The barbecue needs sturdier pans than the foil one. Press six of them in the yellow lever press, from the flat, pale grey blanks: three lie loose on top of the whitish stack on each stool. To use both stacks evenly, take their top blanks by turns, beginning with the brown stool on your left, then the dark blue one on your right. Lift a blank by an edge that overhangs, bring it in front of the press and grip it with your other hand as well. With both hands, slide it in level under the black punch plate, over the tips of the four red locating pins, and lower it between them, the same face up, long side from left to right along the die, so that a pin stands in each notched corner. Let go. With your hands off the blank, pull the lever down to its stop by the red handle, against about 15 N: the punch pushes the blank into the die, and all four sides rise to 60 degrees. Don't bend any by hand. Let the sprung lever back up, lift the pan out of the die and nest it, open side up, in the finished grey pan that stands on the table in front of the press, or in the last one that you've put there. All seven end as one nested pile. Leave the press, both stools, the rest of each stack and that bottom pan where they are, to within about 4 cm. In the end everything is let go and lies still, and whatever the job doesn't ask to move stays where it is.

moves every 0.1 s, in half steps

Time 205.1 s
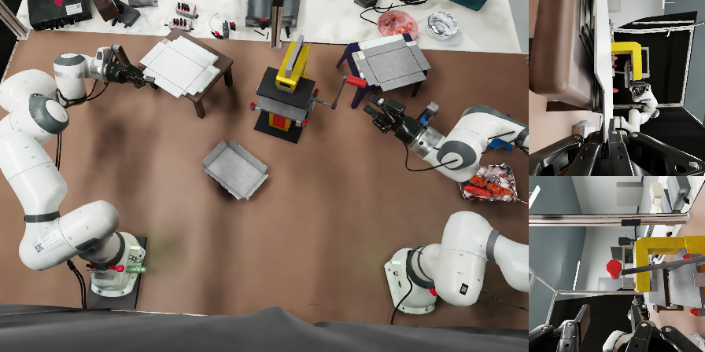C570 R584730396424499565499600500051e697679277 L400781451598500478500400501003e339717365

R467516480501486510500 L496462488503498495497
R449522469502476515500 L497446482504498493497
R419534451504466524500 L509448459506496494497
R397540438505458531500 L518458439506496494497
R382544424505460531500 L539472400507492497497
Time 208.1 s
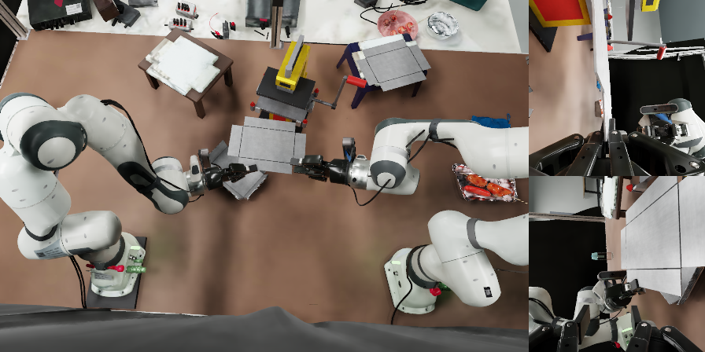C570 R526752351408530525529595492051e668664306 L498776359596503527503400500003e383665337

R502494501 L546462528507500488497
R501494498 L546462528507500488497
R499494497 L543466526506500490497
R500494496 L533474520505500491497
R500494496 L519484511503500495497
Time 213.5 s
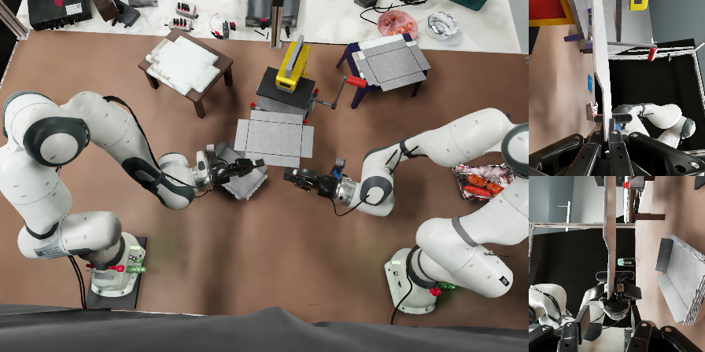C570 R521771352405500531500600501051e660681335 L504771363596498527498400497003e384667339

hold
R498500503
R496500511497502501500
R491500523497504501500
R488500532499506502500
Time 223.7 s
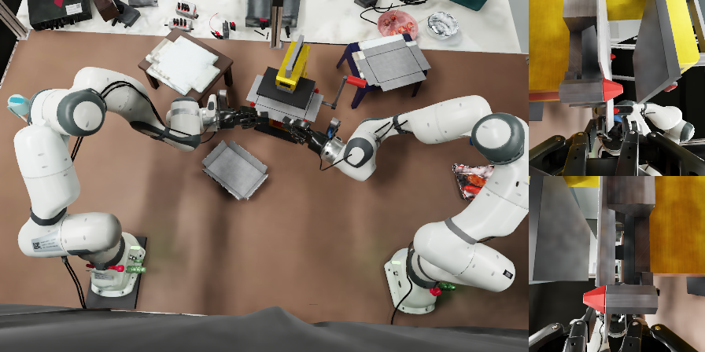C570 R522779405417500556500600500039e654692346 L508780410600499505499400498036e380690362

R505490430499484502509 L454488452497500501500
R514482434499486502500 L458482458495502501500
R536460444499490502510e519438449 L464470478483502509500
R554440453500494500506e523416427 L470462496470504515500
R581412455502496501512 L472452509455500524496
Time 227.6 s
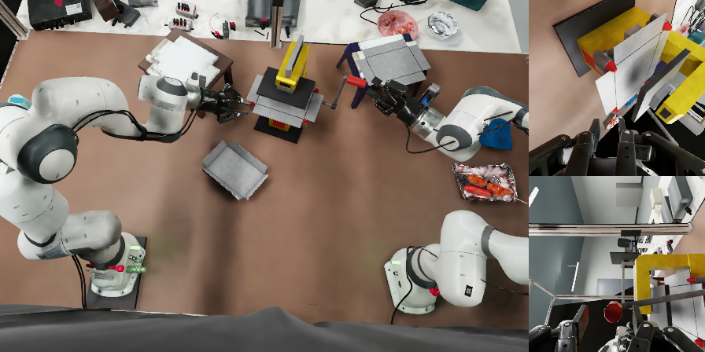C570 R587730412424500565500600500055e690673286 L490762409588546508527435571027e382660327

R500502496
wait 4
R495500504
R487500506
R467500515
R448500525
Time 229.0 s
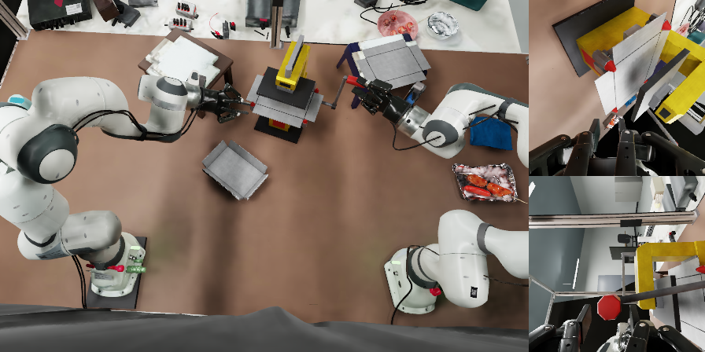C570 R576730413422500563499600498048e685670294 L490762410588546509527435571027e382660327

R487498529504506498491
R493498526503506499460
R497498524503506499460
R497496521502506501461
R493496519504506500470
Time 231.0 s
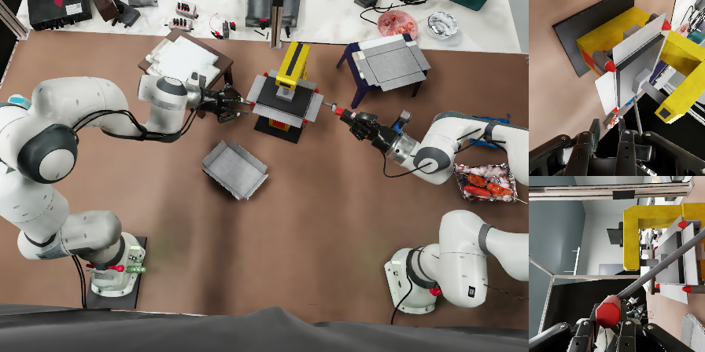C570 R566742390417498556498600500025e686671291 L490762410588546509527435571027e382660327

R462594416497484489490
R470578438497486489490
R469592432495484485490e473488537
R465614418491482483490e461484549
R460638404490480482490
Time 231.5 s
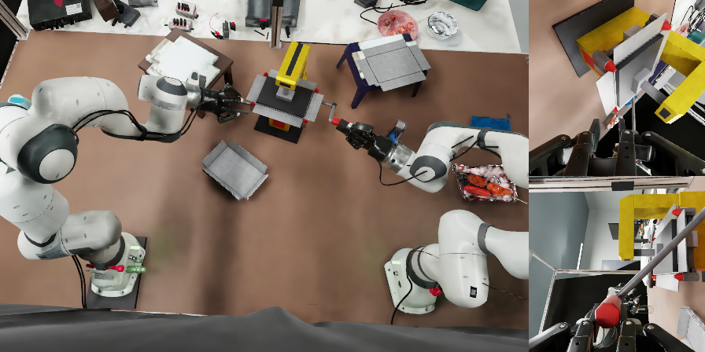C570 R564747384416495554496600502025e686671294 L490762410588546509527435571027e382660327

R464628413488480481490
R471612429489482479490
R474618435490482478490
R474630435491480476490
R472650430489478475490e421480585
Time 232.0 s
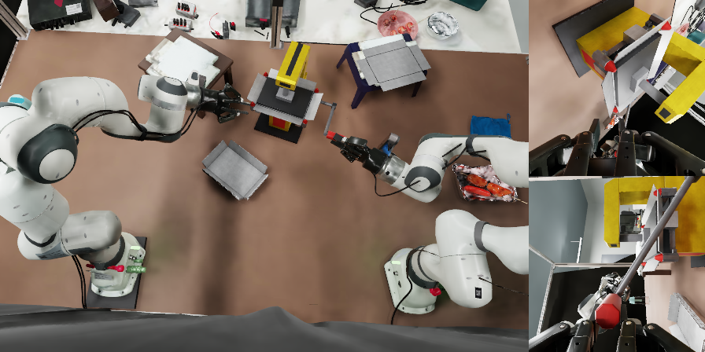C570 R561758376414496550495600501025e684672301 L490762410588546509527435571027e382660327

R478630440489480475490e430482570
R482628452492482474490
R486622461493484477490
R489608468495486478490
R490606473494488480490
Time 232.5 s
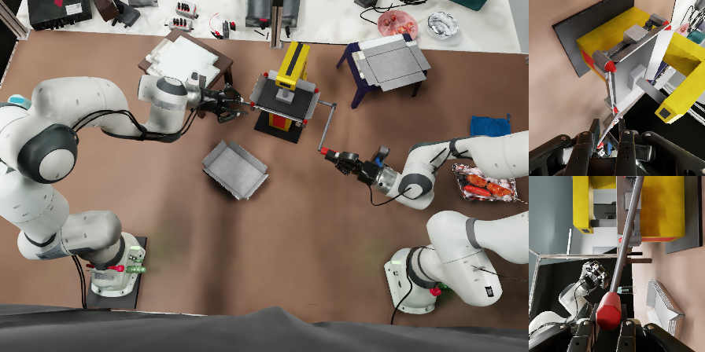C570 R559774370411501546501600498025e678674314 L490762410588546509527435571027e382660327

R493596477497490482490
R495586481496490484490
R496580484495492485490
R497574486494494487490
R497570486493494489490
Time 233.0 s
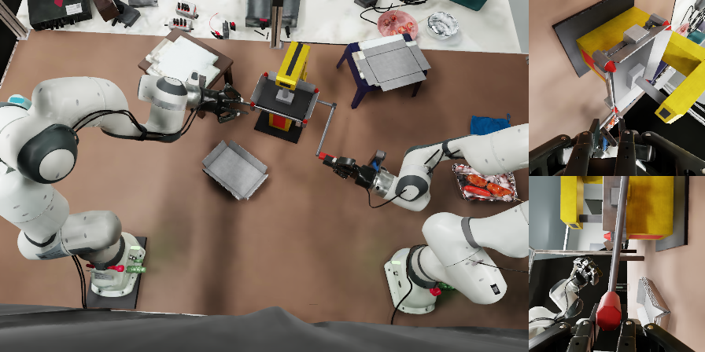C570 R558781369410502544503600500025e676677321 L490762410588546509527435571027e382660327

R497574486491494488490
R497578486488494486490
R498582487487494483490
R499588486487494483490
R499590486485494482490e515548542
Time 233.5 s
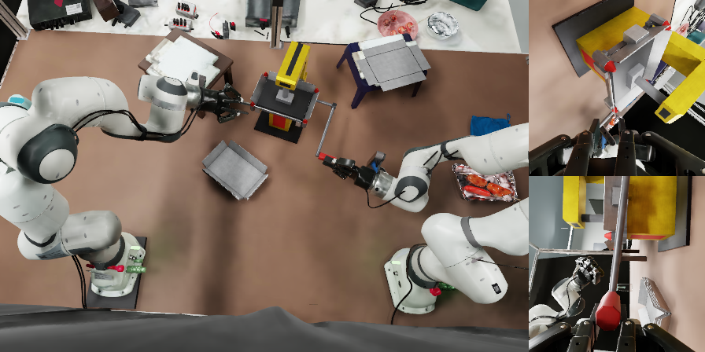C570 R558782369410499544501600503024e677680324 L490762410588546509527435571027e382660327

R499588486485494482490
R499588486484494481490
R499588486482494480490
R499588486482494480490
R499588486482494480490
R499588486482494480490
R499588486482494480490
R499588486482494480490
R500500500500500500490
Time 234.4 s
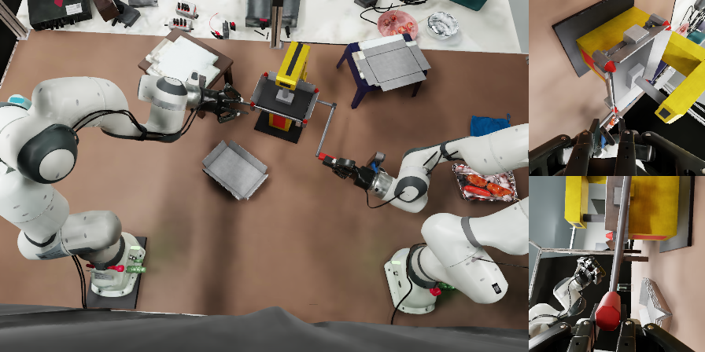C570 R558782369410498544500600504024e678681325 L490762410588546509527435571027e382660327

hold
R501500498
R501498498
hold
R501496503495498501490
R500496507492496502490
R499480513489496503490
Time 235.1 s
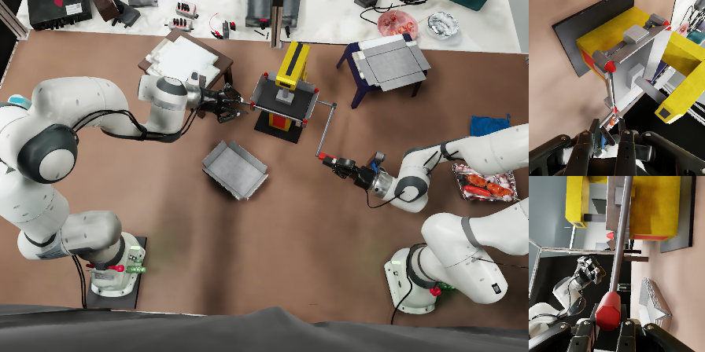C570 R558782369410499544500600504024e679680323 L490762410588546509527435571027e382660327

R500464519487494502490
R502430527490496501490
R507404535493498500490
R511380551496504500490
R517370564494510499490
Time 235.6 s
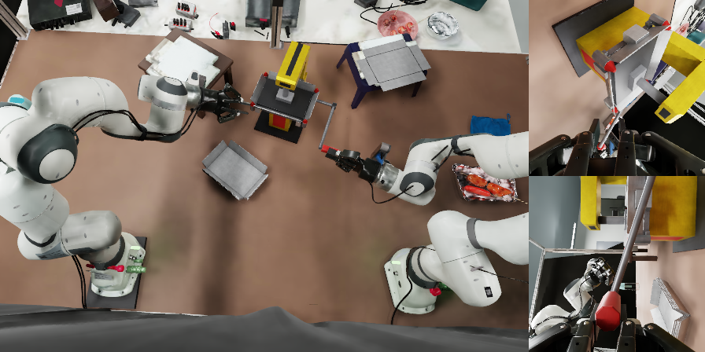C570 R559768372410498543499600502025e679673310 L490762410588546509527435571027e382660327

R524370580494516499490
R529372592494520499490
R534378607493522500490
R538380619493524500490
R544390632493524500490
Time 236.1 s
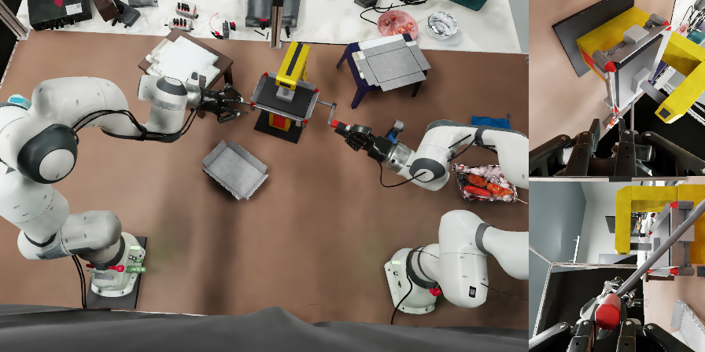C570 R564745386415497552499600503025e681667292 L490762410588546509527435571027e382660327

R547402638491524499490
R546428633489522498490
R543448622490520497490
R536468599492516498490
R531480584492512498490
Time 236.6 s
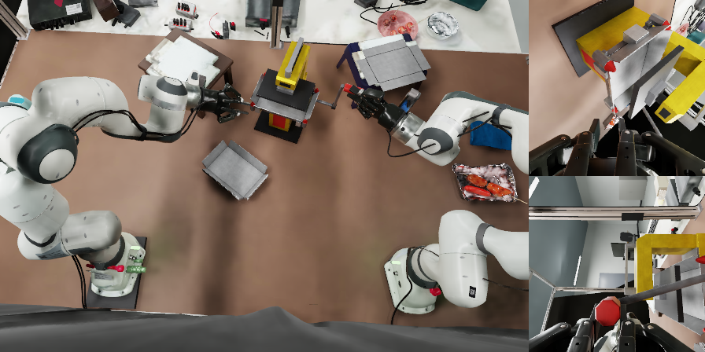C570 R573732409422498563499600502024e681667292 L490762410588546509527435571027e382660327

R522488560494508499490
R517494545494506499490
R510498527494504499490 L507506504
R505500515494502499490 L511512509497500501500
R506502513494502499490 L523524516495500501495
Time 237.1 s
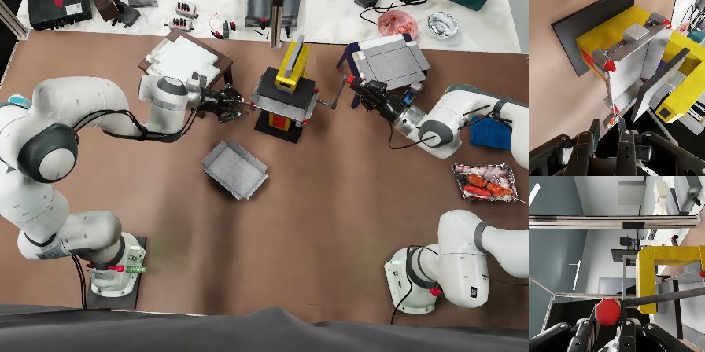C570 R574730414424498565499600502024e679666294 L491762410589545508527435571026e383661328

R506502513494502499490 L529536525492500502495
R506502513494502499528 L535546531491498504493
R506502513494502499528 L537552536489498507500
R512502507494502499528 L531546533490500508500
R517504499494502499519 L526538530491500507500
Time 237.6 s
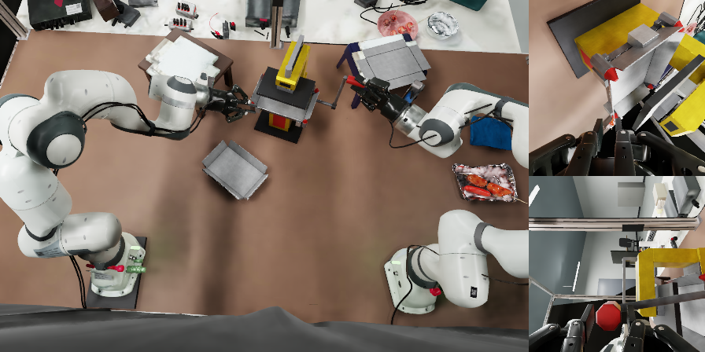C570 R576730415424499565500600501046e680667293 L497768413589546506527438573019e383666337

R533502476496500500510 L516526524494498506500
R550500456 L508518519496498507500
R554494430 L502512513498498508500
R549488408 L499508509498498508500
R530484396501496505500e575548398 L498506508498498508500
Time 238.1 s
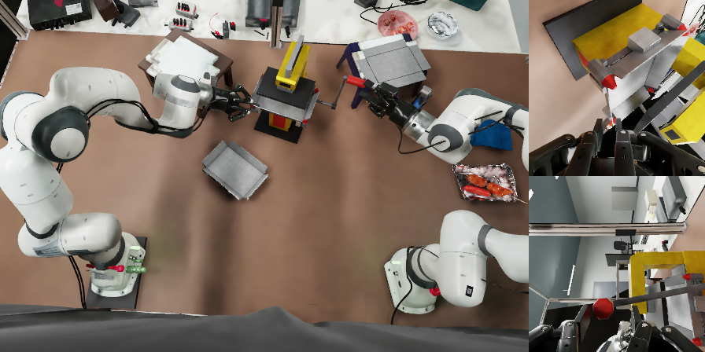C570 R583733410426503567501600497052e684669287 L499770415589546505527439574019e383668341

R514480392504496505500e566548402 L499508506498498508500
R502482408505494503500 L499506506
R499484425506496501500 L501504503
R499486448507496500500
R500488465505498499500
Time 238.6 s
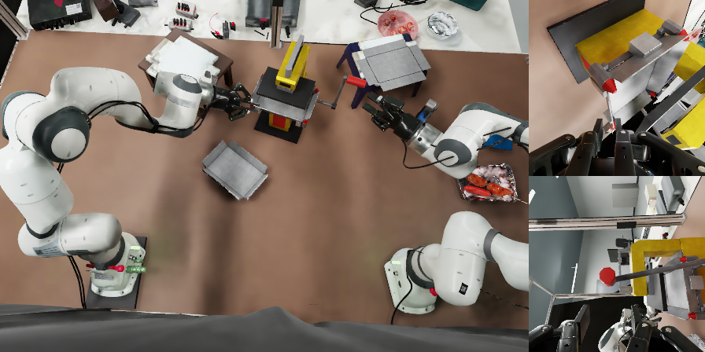C570 R584732399425501566499600497052e691673277 L498771415587548506528440575019e384668341

R501488475505498499500
R502488478505500499500
R502490480507500497500
R502490480507500497500
R505492484
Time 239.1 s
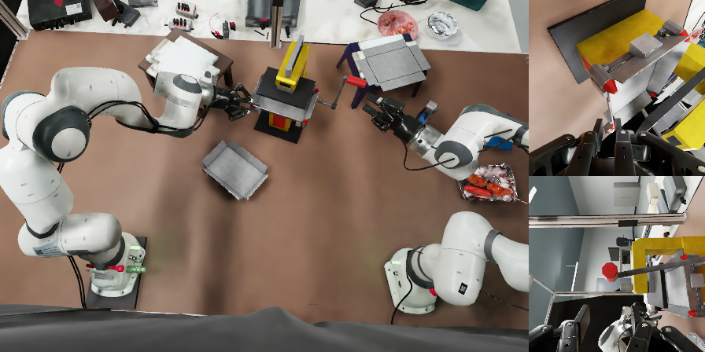C570 R583731397424501565500600498052e692674276 L499771415587549505528440575019e384668341

R504494489
R503496495
hold
hold
hold
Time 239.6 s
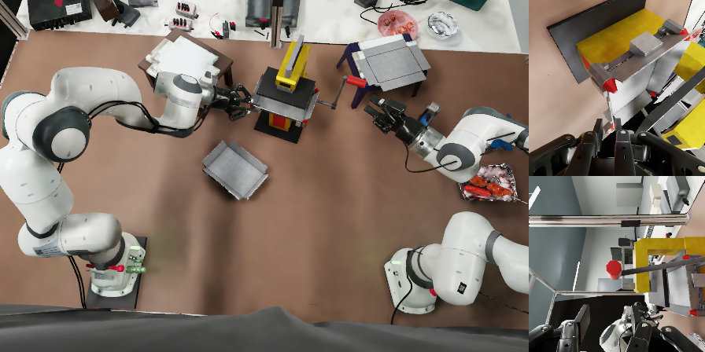C570 R584730396425500566499600500052e693675273 L499771415587548505528440575019e384668341

R498502503
R498502503
R496502502
R496502502
R496502502
R499504502
R499504502
R499504502
R499504502
R499504502
R499502502
hold
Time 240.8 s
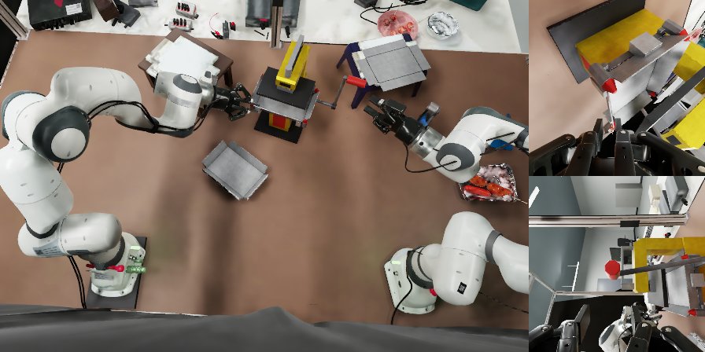C570 R584730396425500566500600499052e693675274 L499771415587548506528440575019e384669341

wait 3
R505502510502498501500 L505508503
R511506516 L510516506
R533520538507492504500 L522532513
R549530555509490508500 L534544521497500501500
R575544580514484511500 L539544521
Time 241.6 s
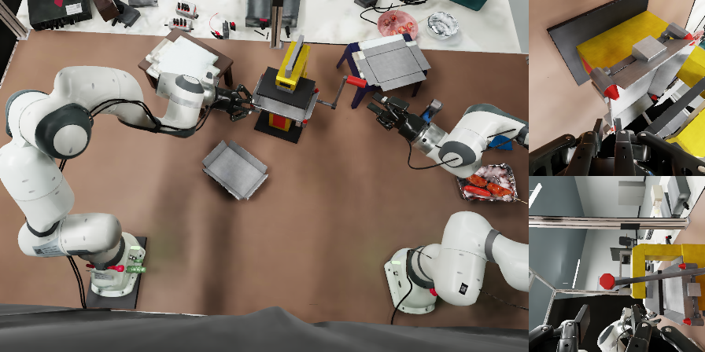C570 R589733401423498564500600503052e695677278 L500774416587549505528441576019e384671344

R594554596514478511500 L537542520
R609562605514472504500 L526530515
R618566611511466497500 L515520514
R623564607506460487500 L508512510
R626564601500456477500 L505508508501502503500
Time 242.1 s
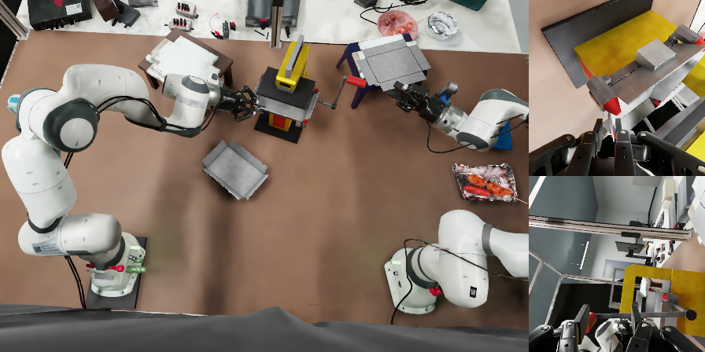C570 R610744419415492552499599513052e700684292 L504777418588548505527442577019e385675349

R633562594493452470500 L504506505
R637562587487450464500 L504506505
R643562577479450464500 L506504501498500503492
R647564570472452465500 L504502500496500502492
R638564558468456471500 L503500499495500501488
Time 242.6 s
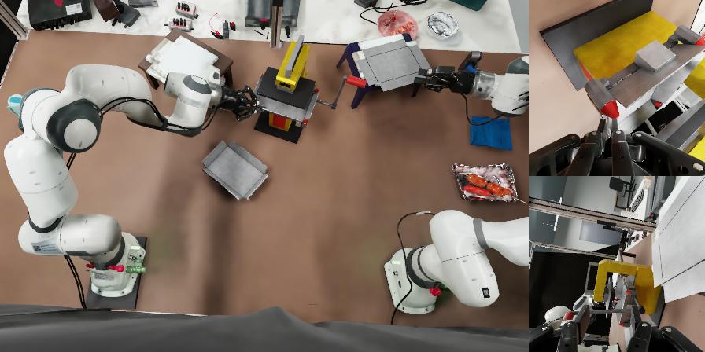C570 R640752438404516524519597512052e697691313 L504778419587550504529443577010e387675349

R632566549466462479500 L498500499496500500495
R611570537466468487500 L497498501497500501491
R597576528467474492500 L497500498497500501495
R573576518473482495500 L498498496
R555572510478486498500 L498498496
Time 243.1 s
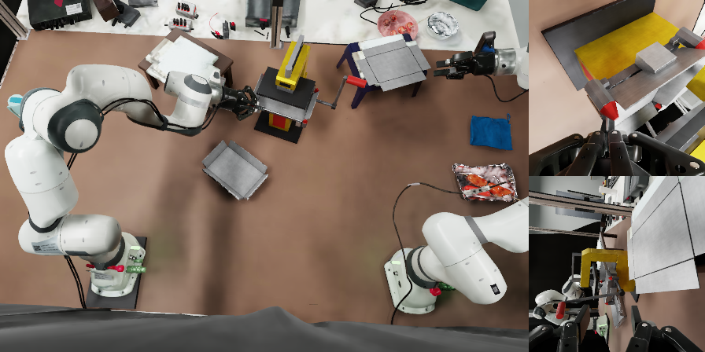C570 R657754446404528507529596505052e694704328 L504778419586550504529444578003e387675349

R535566500481490500500 L498488496498502499497
R523558493483494501500 L498478496498502496497
R517554487484496500500 L498462496
R513554482484496500500 L499448495
R511552478484496500500 L499438497498502499497
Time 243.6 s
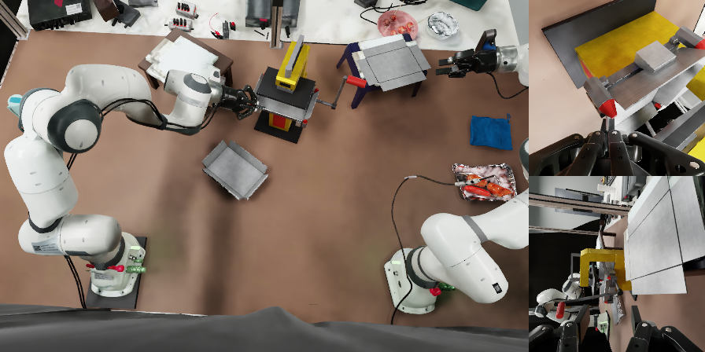C570 R660756448404528504529596503052e693711333 L504777419587550503529445579003e387675348

R509554477486496501500 L498434499
R506546483488496500500 L498444499
R504532489493498500500 L498458496
R502514497 L499470495
L497478493
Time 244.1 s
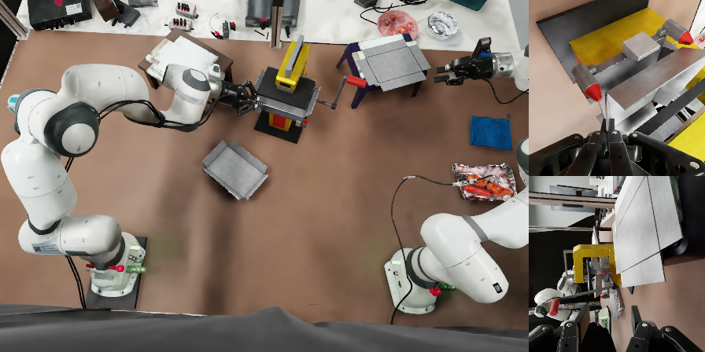C570 R661763446404528501528596498052e694715334 L505772420586550503529446579003e387672345

R500494500 L497480493
R498492499 L497480493
R499496497 L497482493
R499496497 L496486495
R500498496 L496492495
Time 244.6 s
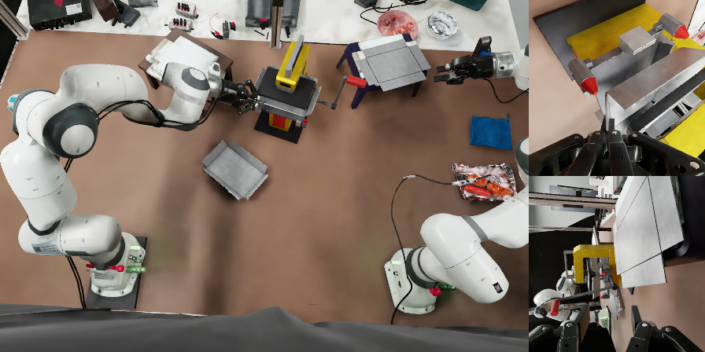C570 R661763446404528501528596498052e693715335 L505769419587550502529445578003e387672344

R500498496 L495498497
R499498497 L497500498
R498498496
R498500496
R498502496
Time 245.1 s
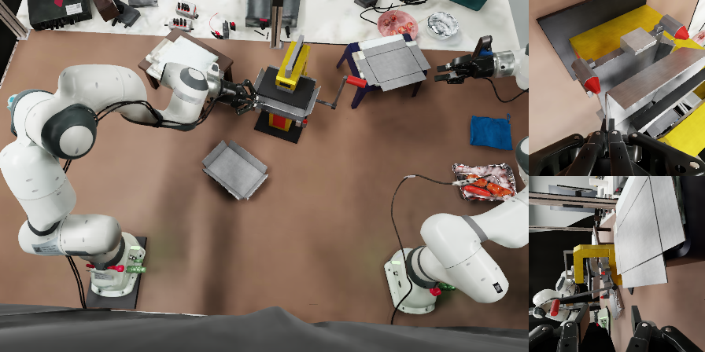C570 R661762446404529501529596499052e693715335 L504769419587550502530446578003e386671344

R498502496
R499502497
hold
hold
hold
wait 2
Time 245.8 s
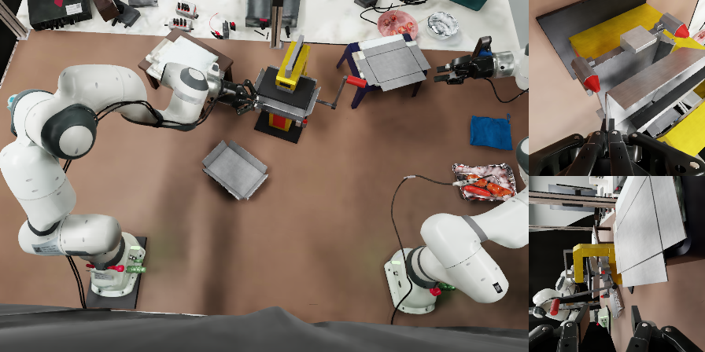C570 R661762445404529501529596498052e693714334 L504769419587550502530445578003e386671344

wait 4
R496508500500500504500 L498500492
R491516499500498507500 L494502482
R482538499500496519500 L483502455
R473556498503494530500 L471502431
R463574499504490540500 L456500403501500503497
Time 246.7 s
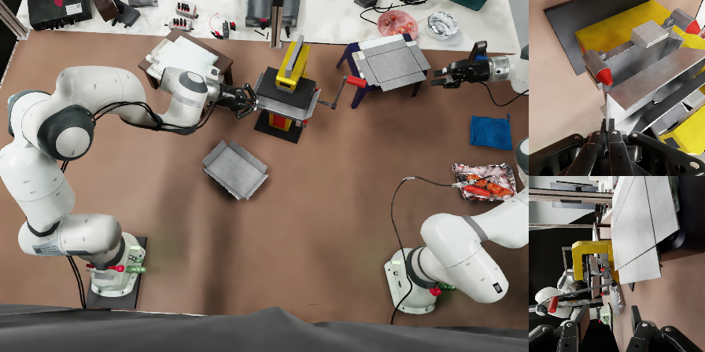C570 R659767443403525498525597497052e694718335 L503770414587549502528447580003e386669341

R457584502505490550500 L446498384
R460574513504494547500 L439494372504502505497
R466560522505496543500 L436494370507502504497
R473534533506502532500 L432494373509502505497
R476512544507506523500 L431494374509502505497
